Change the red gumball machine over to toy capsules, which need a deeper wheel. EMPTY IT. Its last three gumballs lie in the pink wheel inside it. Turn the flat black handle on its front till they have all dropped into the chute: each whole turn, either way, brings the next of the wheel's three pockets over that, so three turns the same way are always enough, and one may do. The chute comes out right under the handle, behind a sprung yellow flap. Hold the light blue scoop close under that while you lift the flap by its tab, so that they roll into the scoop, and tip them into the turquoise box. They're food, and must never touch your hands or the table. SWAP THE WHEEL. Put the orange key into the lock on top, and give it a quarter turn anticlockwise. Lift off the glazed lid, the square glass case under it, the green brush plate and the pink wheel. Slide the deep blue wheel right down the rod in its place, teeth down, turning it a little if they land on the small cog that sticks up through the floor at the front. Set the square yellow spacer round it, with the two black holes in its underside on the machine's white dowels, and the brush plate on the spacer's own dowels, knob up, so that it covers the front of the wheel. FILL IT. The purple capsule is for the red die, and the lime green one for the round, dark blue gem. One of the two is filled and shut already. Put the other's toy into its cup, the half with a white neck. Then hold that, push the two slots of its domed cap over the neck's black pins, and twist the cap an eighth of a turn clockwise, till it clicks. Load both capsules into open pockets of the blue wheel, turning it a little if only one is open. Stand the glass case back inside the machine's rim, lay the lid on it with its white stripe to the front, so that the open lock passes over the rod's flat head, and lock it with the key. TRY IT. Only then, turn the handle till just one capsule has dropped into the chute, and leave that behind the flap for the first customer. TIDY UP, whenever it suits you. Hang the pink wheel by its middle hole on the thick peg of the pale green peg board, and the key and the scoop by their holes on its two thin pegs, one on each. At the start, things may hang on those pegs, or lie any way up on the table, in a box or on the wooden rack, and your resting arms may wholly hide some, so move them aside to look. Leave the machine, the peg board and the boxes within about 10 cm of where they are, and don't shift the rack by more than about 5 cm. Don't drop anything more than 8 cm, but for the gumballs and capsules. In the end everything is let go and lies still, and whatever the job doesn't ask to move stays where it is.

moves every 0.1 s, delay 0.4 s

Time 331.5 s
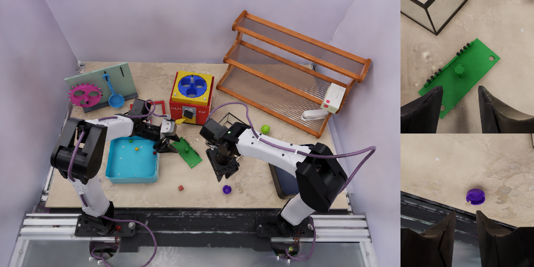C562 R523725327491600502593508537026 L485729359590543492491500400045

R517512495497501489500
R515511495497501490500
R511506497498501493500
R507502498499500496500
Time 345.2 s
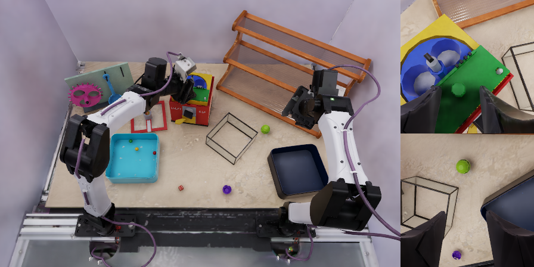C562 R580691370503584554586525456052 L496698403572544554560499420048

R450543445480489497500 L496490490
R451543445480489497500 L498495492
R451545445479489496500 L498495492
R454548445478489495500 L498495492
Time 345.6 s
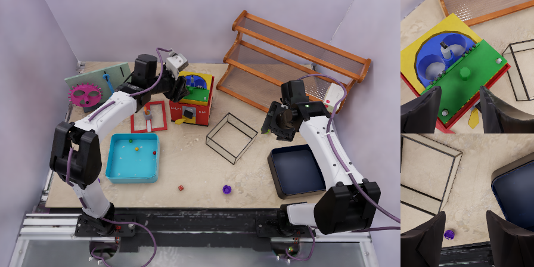C562 R560704356497593537595515471052 L490690400571542556562500422048

R456546445479488494500 L498495493
R464540451481490494500 L498494493
R470534457484491495500 L498493495
R481525469488495497500 L498494497
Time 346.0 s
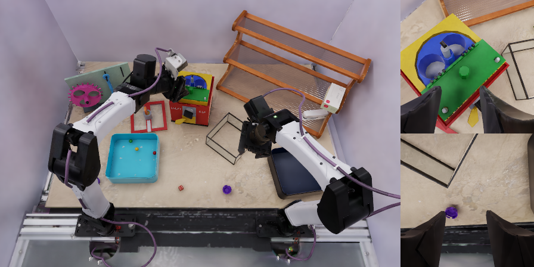C562 R542715341494598520599508488052 L490690400571543556562500421048

R489518477491498498500 L499497500
R497511485494501499500
R501507488495501499500 L500503501
R503506490496502499500 L500503501
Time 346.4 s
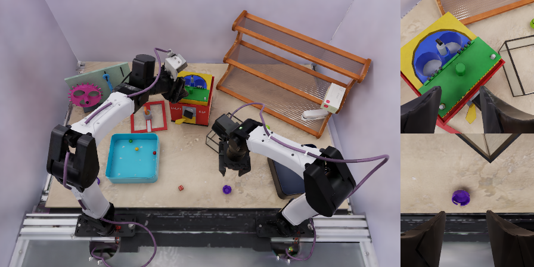C562 R530725329500600504600500502052 L490688398573542554560500420048

R503505490496501499500 L500503501
R504505490496501499500 L500502501
R504505490496501499500 L500502501
R504505491496501499500 L500502501
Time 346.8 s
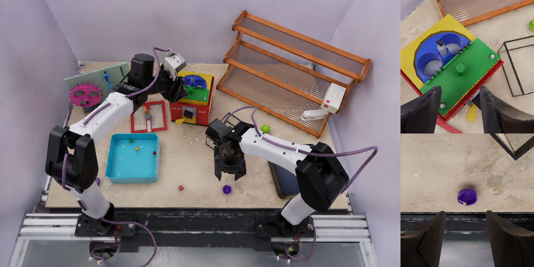C562 R529727328500600503600500502052 L489688398573542554560500420048

R504504492497501499500 L500502501
R502503495 L500502501
R502501497 L500502501
R501500499 L500502501
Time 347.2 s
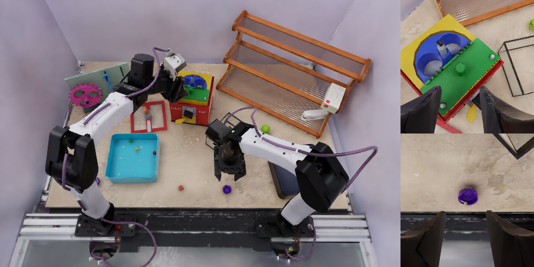C562 R529727327500600502600500502052 L489688398573542554560500420048

L500502501
L500502501
L500502501
L500502501
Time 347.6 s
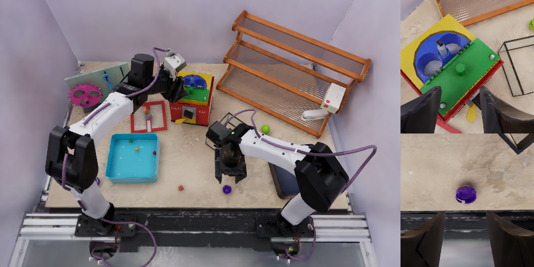C562 R529728326500600500600500501052 L489688398573542554560500420048

L500502501
hold
L500502501
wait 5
R500509497
R500517494
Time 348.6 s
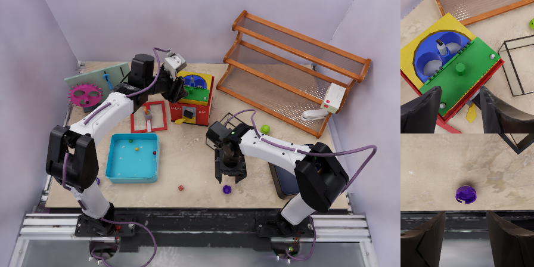C562 R529728326500600500600500501052 L489689398573543554560500420048

R500522493
R496521496
R493517501
R493515503
R494514502
R495513501
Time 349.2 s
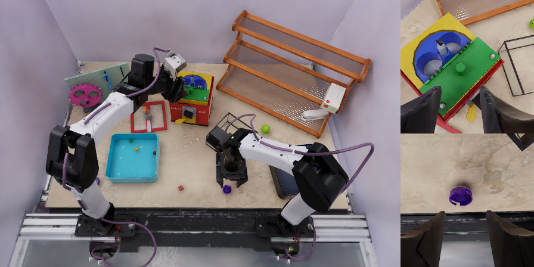C562 R531733322502600498600498502052 L489689398573543554560500420048

R495513501
R495513501
R496511501
R496508502
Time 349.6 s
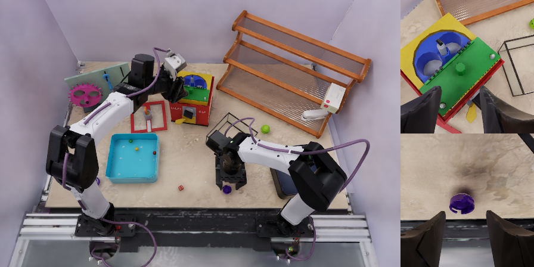C562 R531736322501600499600499502052 L489689398573543554560500420048

R496505503
R496504503
R497504502
R497503502
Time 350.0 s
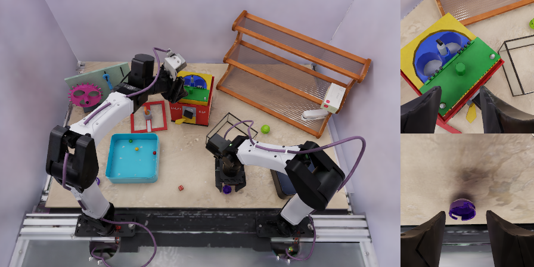C562 R531739321501600499600499502052 L489689398573543554560500420048

R498503501
R498502501
hold
hold
